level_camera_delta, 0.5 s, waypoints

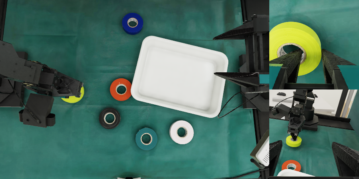R 185 381 132, -100 3 -1, -1 -10 99, 67. L -208 641 103, 2 100 -1, -99 2 16, 25. Camera 676, 3 99 16, 100 -3 0

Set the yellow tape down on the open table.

R500500500500500500500 L500506503500500501485
